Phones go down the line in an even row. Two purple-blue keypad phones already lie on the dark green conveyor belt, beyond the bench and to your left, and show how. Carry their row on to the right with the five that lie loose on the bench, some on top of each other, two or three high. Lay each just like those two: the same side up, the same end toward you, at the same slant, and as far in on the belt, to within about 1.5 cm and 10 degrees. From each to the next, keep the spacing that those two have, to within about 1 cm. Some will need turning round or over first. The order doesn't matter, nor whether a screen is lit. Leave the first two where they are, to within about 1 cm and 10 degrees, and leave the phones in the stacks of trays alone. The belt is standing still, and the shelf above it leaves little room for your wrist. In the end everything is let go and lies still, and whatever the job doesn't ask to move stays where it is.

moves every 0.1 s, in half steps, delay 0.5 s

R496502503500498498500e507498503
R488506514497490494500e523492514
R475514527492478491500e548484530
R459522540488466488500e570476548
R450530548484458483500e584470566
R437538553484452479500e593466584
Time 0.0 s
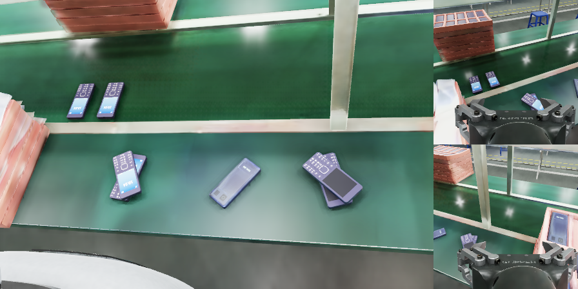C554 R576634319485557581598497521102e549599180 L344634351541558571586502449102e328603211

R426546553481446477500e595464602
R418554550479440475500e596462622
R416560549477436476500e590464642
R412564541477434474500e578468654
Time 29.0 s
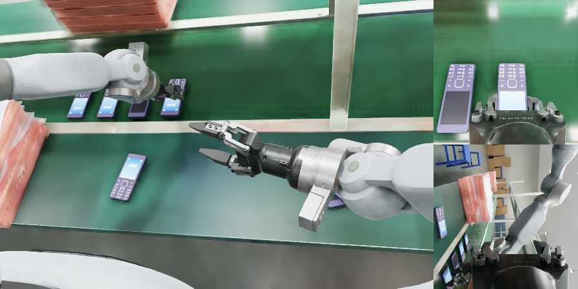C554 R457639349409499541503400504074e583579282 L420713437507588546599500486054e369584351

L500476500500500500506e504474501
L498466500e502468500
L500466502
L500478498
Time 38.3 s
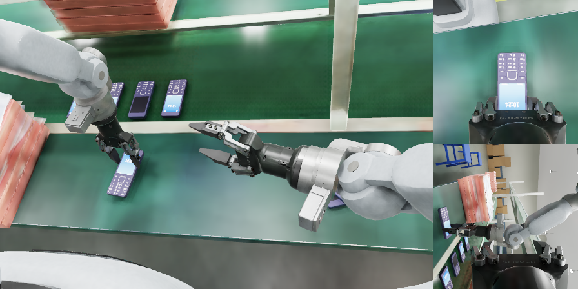C554 R457639349409499541503400504074e583579282 L393707381494598483404500529054e388552348

hold
hold
hold
hold
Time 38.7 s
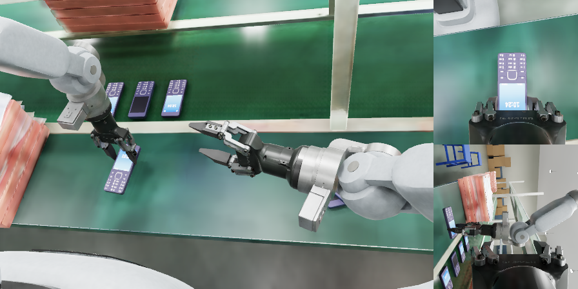C554 R457639349409499541503400504074e583579282 L394702381496599486404501529054e385548346

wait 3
Le500498500
L504500497500496498490e500498500
L509500496499490496490e498498498
L517502493499486494490e498500498
L521502492499482492490e496500499
L524502489498478490490e496498499
L525502491498474490490e496498499
L529502490498470490490e494498499
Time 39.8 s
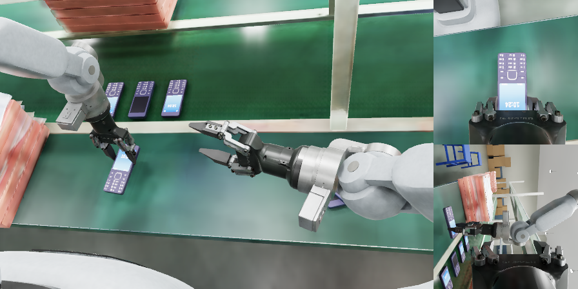C554 R457639349409499541503400504074e583579282 L394702381498599486403502525054e385547346

L531502492498466488490e494498499
L531500492498464488490e494498499
L531498494496460489490e491498498
L532498498495458487490e491500498
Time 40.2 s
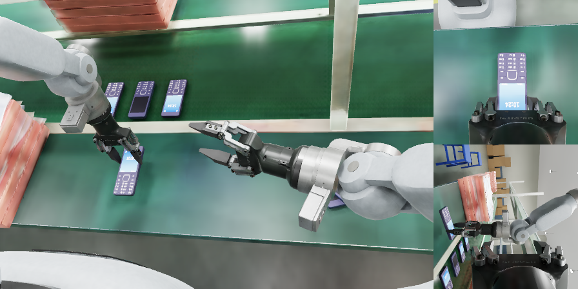C554 R457639349409499541503400504074e583579282 L399702379507599485401508510054e384547346

L531498502495456487490e492500500
L527496503495454487490e491498498
L527494505493452487490e491498498
L524496508492450489490e491500498
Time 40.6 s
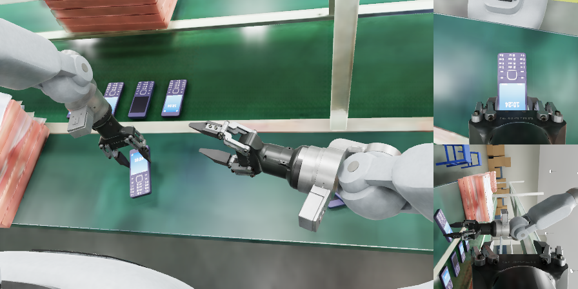C554 R457639349409499541503400504074e583579282 L406702378519597487403516483054e382547346

L520496510492450489490e491500498
L516494511492450489490e489498498
L510494512492448489490e489498498
L511494514490448490490e491498498
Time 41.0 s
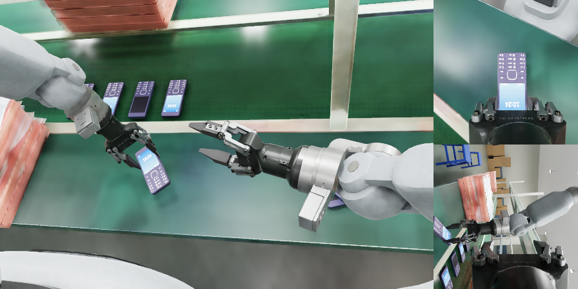C554 R457639349409499541503400504074e583579282 L412702379532594492416524451054e381547345

L507496513488448490490e492500500
L503496516490450490490e491500498
L498496513488450490490e491500498
L496498511488452490490e491500498
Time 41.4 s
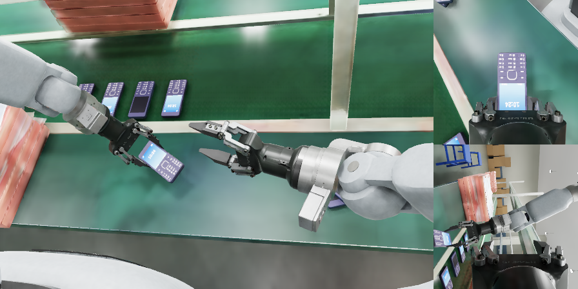C554 R457639349409499541503400504074e583579282 L416700382541591501443526422054e379547345

L496498513488454490490e491500498
L494498509488456490490e491500498
L492498510488458490490e491500498
L491498508488460492490e493500497
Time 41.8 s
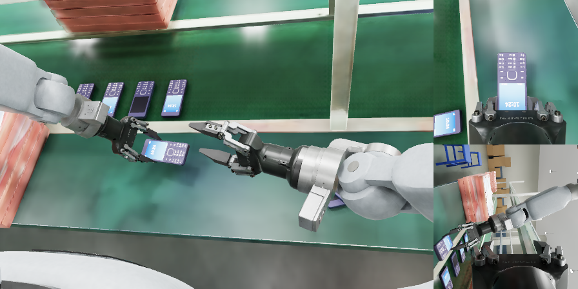C554 R457639349409499541503400504074e583579282 L417699385546588510478522405054e377547345

L491498508488464492490e494500499
L493498505490468492490e494500499
L491500508491470494490e494500499
L493500505491474494490e496500499
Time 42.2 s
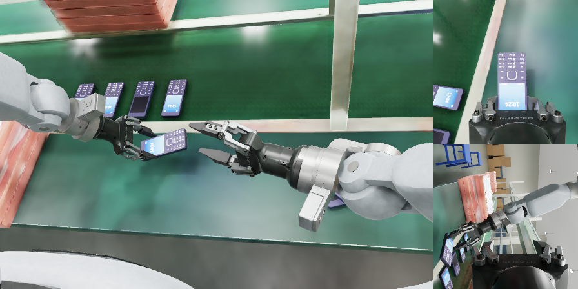C554 R457639349409499541503400504074e583579282 L416699388547586518512514402054e375547344

L495498505495480495490e498500498
L494500503495484497490e498500498
L496500503495488497490e498500498
L498500502498492498490e498500500
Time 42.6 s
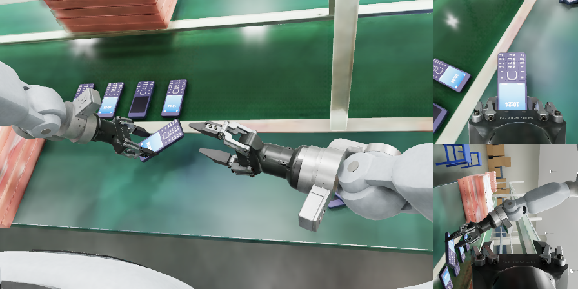C554 R457639349409499541503400504074e583579282 L414699389547585523536505407054e374547344

Le500500500
hold
L503498504
L503498504
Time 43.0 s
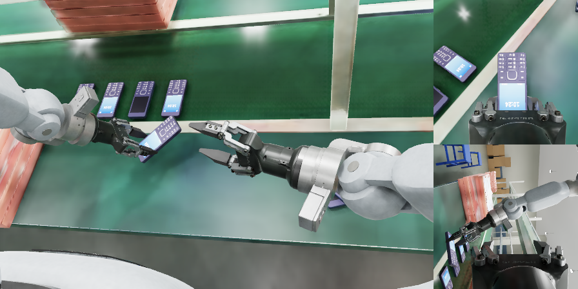C554 R457639349409499541503400504074e583579282 L413699390547585525547500412054e373547344

hold
L506500519502496500490e500504502
L517506566509486502490e508516509
L531512622516472507490e518534519
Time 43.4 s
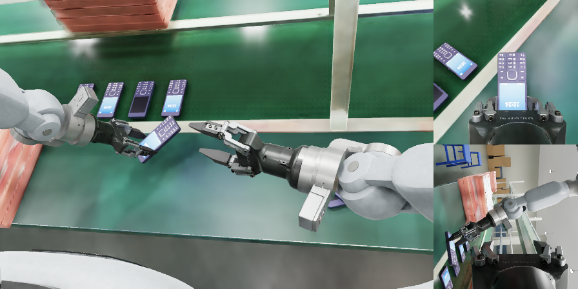C554 R457639349409499541503400504074e583579282 L413699390546585526549500413054e374547344

L550510659518460509490e527548525
L563504673516450507490e532562529
L571504658509442504490e534572530
L572508623498438502490e536580528
L574512578487438498490e537584524
L570518536477444496490e534582518
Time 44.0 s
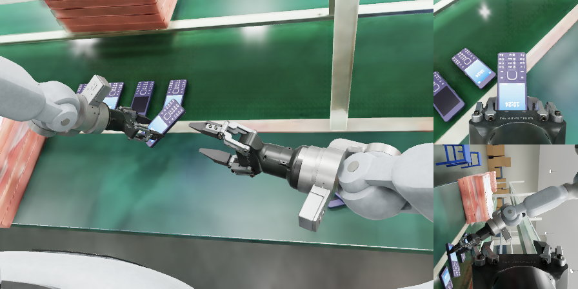C554 R457639349409499541503400504074e583579282 L417700411535584541565509424054e376553347

L565522500470452493490e531578512
L557520481470462491490e526568507
L544516475474474493490e519552505
L527510483483486495490e513534502
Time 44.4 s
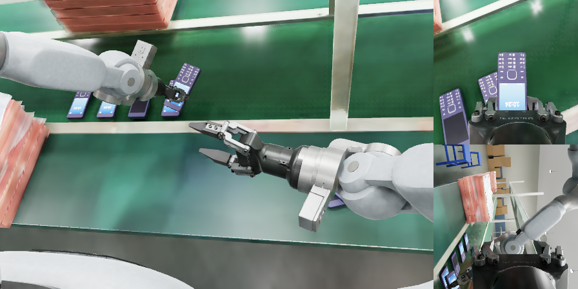C554 R457639349409499541503400504074e583579282 L431703435512586549591511459054e383567352

L511504494493494497490e506516501
hold
hold
hold
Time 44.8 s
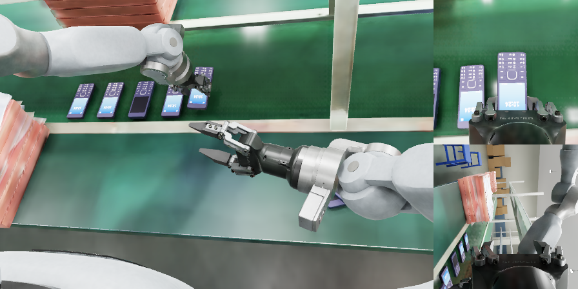C554 R457639349409499541503400504074e583579282 L442707431504595532599501484054e388579354

hold
hold
hold
hold
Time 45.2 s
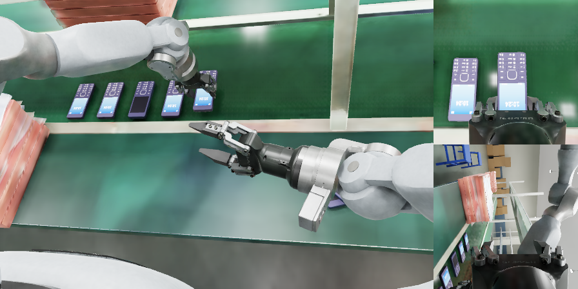C554 R457639349409499541503400504074e583579282 L444707430504596529599500487054e389582354

R500504502498500498500e500498500
R505510507494504499500e500498500
R512518518489508498500e498496502
R519528525483510497500e498494502
R526536530479514498500e497492505
R535548534475516497500e497490507
R541560535471518495500e497490507
R548564538468522494500e497488507
R553572533464524495500e495486507
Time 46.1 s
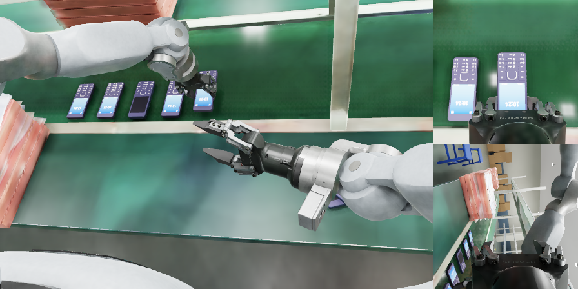C554 R459642352411503545502401511074e583578282 L444707430504596529599500487054e389582354

R559576530460524495500e496486509
R566580524459526498500e496484509
R571580519459528498500e496484509
R573584509457528498500e495484507
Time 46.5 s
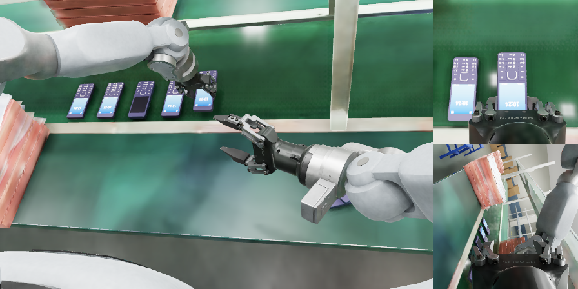C554 R468653360419516556503405532074e582576283 L444707430504596529599500487054e389582354

R574580502455528500500e495482507
R574576494456528502500e493480507
R575570490458530502500e493480507
R574566484458530504500e493480507
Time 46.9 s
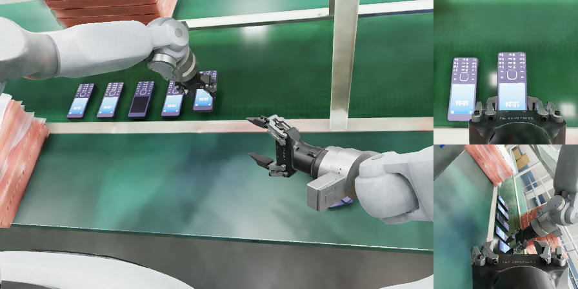C554 R481669365431535563511419557074e582574284 L444707430504596529599500487054e389582354

R569560479460530505500e493482505
R567552477463530507500e493482505
R561544476463530507500e493482505
R557536477467530508500e493482505
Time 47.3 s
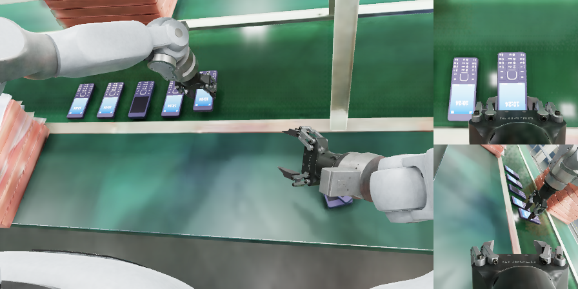C554 R496685364444554562528441576074e581570285 L444707430504596529599500487054e389582354

R551528480471528510500e495482505
R547524479473526509500e494484503
R542518484477526508500e494484503
R534512487481524510500e494486503
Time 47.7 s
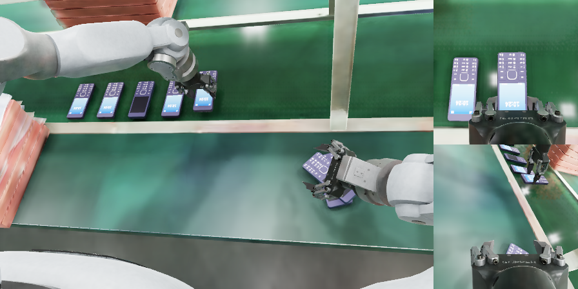C554 R509696359454569556549467581074e579567286 L444707430504596529599500487054e389582354

R530510488483520509500e494488503
R527506493487516507500e496490503
R522504496491512504500e496490503
R514502499494510503500e496494503
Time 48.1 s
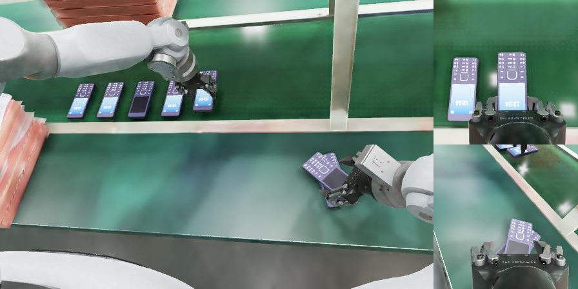C554 R518701354459576551567487573074e579564287 L444707430504596529599500487054e389582354

R510500500496506503500e498496502
R504500501e498498500
R502500502
hold
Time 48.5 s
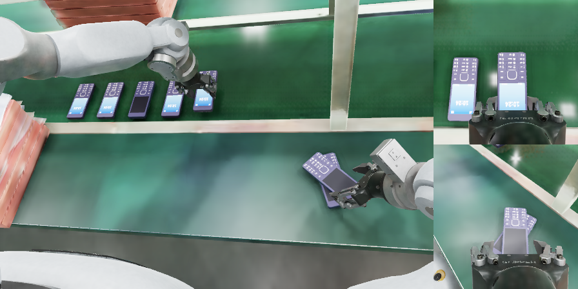C554 R523703352461578548576498565074e578562287 L444707430504596529599500487054e389582354

hold
hold
R498508509 L500512500494500501490
R492516514 L502524500490500502490
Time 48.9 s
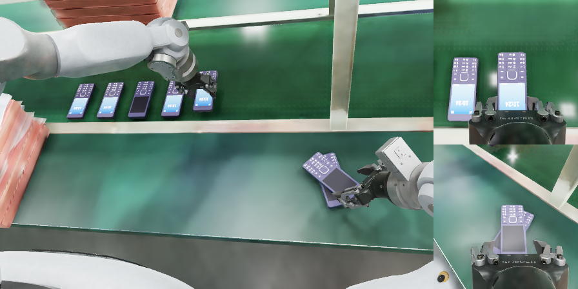C554 R524703352461579548578500563074e578562287 L444707430504596529599500487054e390583354

R491520516 L502526502490500502490
R490520514 L503520504492500501490e506548497
R496514509 L501512506e495542497
R495514507500500500493 L503510504
R495516507500500500493 L499506504
R495516507500500500495 L500506502
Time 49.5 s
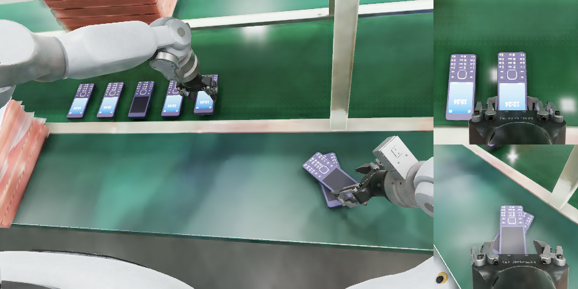C554 R523705354461579548578500563074e577563290 L444711429503597524599500486054e391587354

R497514507 L502506498
R499508504500500498474 L502502498498500500522
R498502502500500500474 L502500500498500500522
R498500500500500500480 L502500500500502500518e496508499
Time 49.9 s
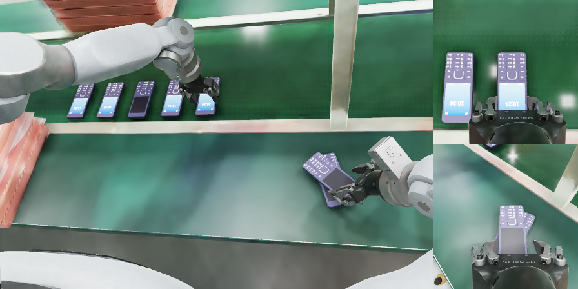C554 R521708356461579548577500563069e576566293 L444714430503597522599500487054e392592354

R500500500500500500488 L502502498500502500506e492508500
R500500500500500500488 L501504496
R500500500500500500488
hold
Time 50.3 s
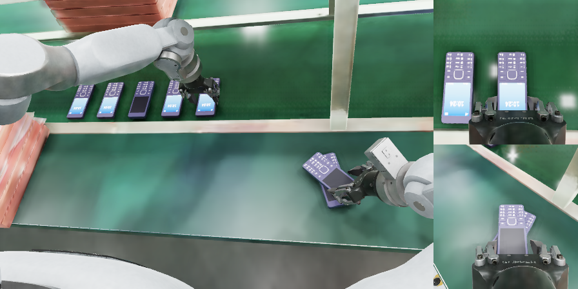C554 R521710356461579548577500563054e575567295 L444714430503598521599500487069e392593354

R500488500 L500488500504500499500
R500476500 L500476500508500499500
R498468500 L502466502510500498500
R500468498 L506464501512502498500
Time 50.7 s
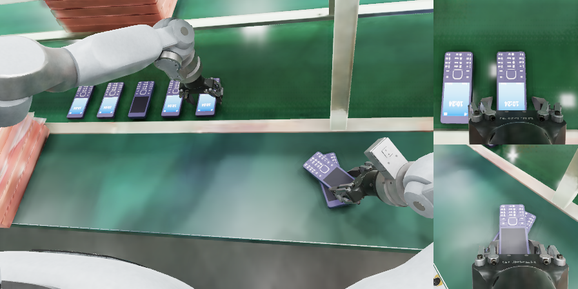C554 R521710356461579548577500563054e575567294 L444714430503598521599500486074e391593354

R500476498 L504474499508502499500
R500488500 L504488497
L502496500
L501496504
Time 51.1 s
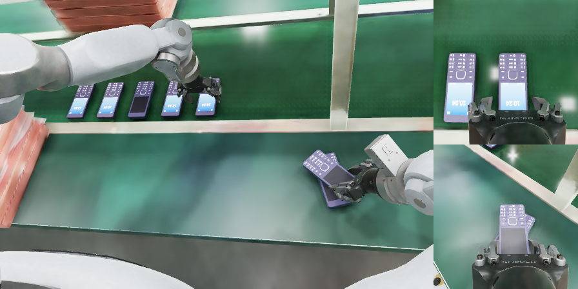C554 R521706357461579548577499563054e576565293 L444711430503597526599500487074e388591354

L501496504
L501496504
L501496504
L501496504
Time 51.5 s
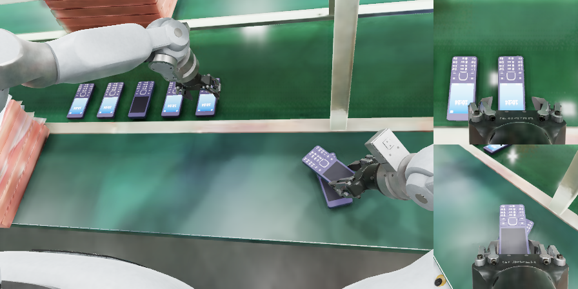C554 R521703357461579548577499563054e576562291 L444708430504596528599500486074e385588354

L500496502
L498498502
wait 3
L502498500e500496500
L504492497504504501500e496486501
L507482493508506500500e492470500
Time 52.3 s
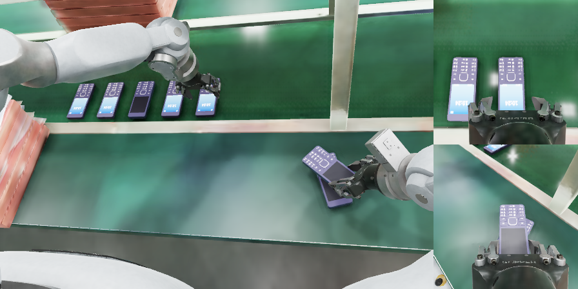C554 R521703357461579548577500563054e576562291 L444708430504596529599500487074e385586354

L507476482513510502500e486454499
L501474471514512501500e483444497
L496474458514514501500e480434494
L488474445513514502500e478428490
L479474431513514502500e475424486
L468474418511514502500e474422481
L459478404508512500500e471422475
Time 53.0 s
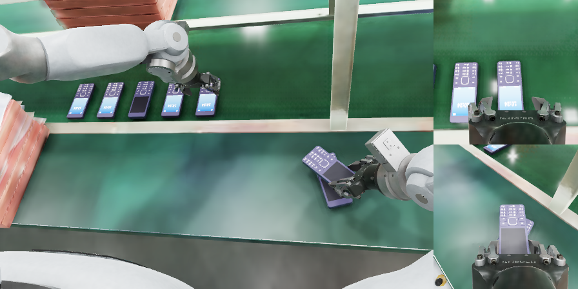C554 R521703356461579548577500563054e576562291 L445702429505592538598502482074e383579353

L454478397508510499500e472424471
L449480390504508497500e472428469
L450480387501506496500e473434466
L454478395501504496500e476442468
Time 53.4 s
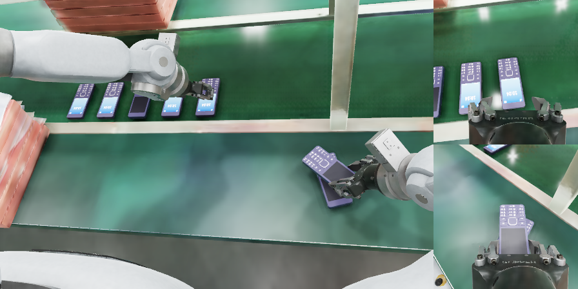C554 R521703356461579548577500563054e576562291 L440696419508588547596505474074e378564351

L461480400499502494500e478450470
L468482415e481460473
L475486433499500496500e486472480
L486492458e492484487
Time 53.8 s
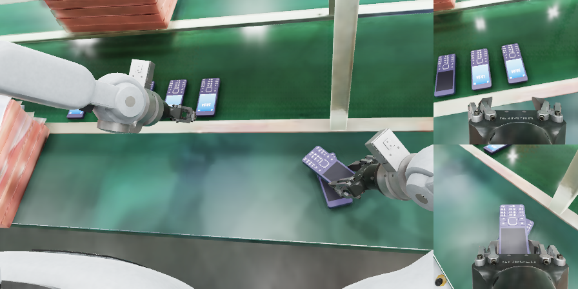C554 R521703356461579548577500563054e576562291 L431690401513585552595504470074e372550345

L494500479e497494494
L499500494
hold
hold
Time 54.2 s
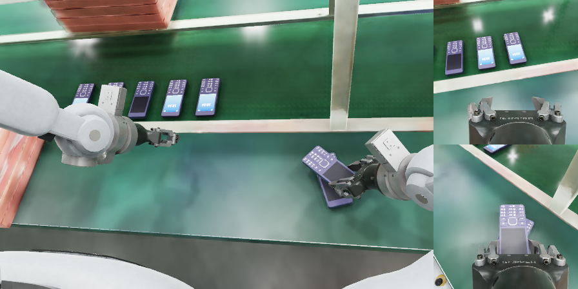C554 R521703356461579548577500563054e576562291 L425686385516584552595501469074e369542340

hold
R496498521502502500490e494502511
R478490577506506497490e476504545
R442480643512510498490e449510585
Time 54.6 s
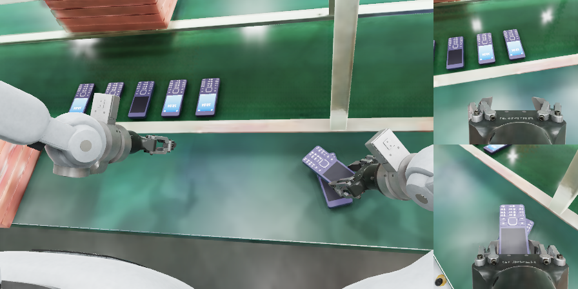C554 R521703356461579548577500563054e575563293 L424686382517584552595500469074e368541339

R392470681514512501490e427522609
R353472668512512508490e417532611
R341476630508510511490e422536592
R384486575504506509490e446528559
R447496530e476514525
R492502510
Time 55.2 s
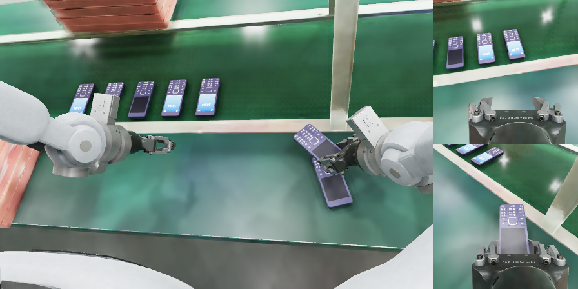C554 R512700380466576555583496556054e568565303 L424686382517584552595500469074e368541339

hold
hold
hold
hold
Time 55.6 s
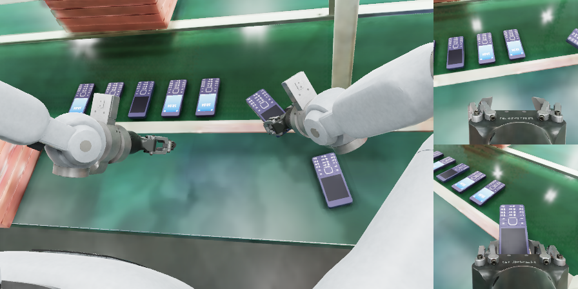C554 R489696397464572559586500552054e557569317 L424686382517584552595500469074e368541339

R497500517502504498490e491504508
R494502556503516495490e474518525
R482504601507528495490e449536544
R465506629507540497490e426554559
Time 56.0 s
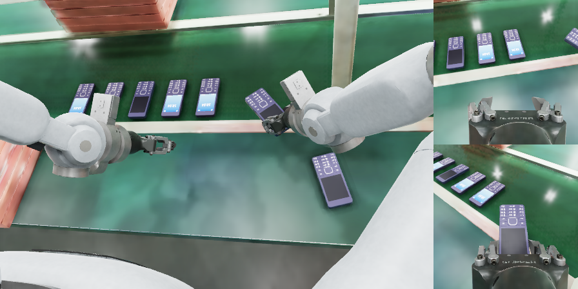C554 R489697397465572559586500551054e556570318 L424686382517584552595500469074e368541339

R448514626504550499490e408570562
R431522600498552502490e397580558
R420532560491552506490e397580546
R419538525485546507490e404574532
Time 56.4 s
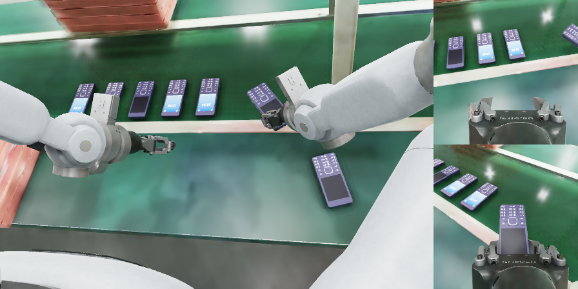C554 R489697408474572565591496541054e550574322 L424686382517584552595500469074e368541339

R427536502483536507490e421562521
R454526494489522504490e451540509
R484510499496510503490e480516504
hold
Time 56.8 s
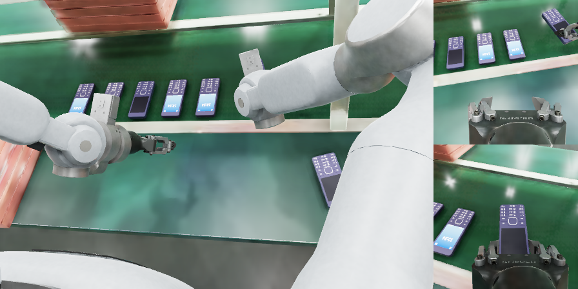C554 R479702427500573568600497504054e534586332 L424686382517584552595500469074e368541339

R503498504
hold
hold
hold
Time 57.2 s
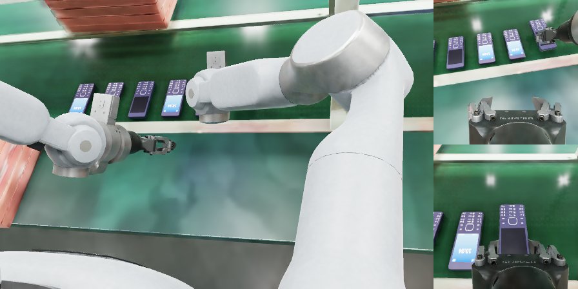C554 R468707426508579561599500487054e522595336 L424686382517584552595500469074e368541339

hold
R506520499
R508536499
R509538494
R501524496
R498514498
R498510498500500500521
R500506498500498500521e491492504
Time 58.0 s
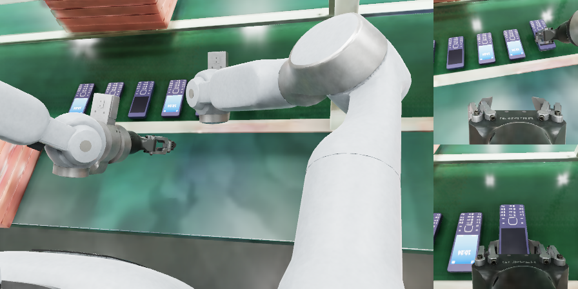C554 R469710427509579561599500486054e521597336 L424686382517584552595500469074e368541339

R500476500500498500518e499472504
R500446500500500498506
R498456500
R498484500
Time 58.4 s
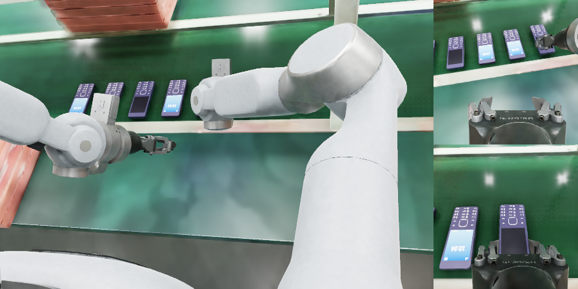C554 R470714426509579561599500486056e521598336 L424686382517584552595500469074e368541339

R501504496
R503504495
R501504496
R501504496
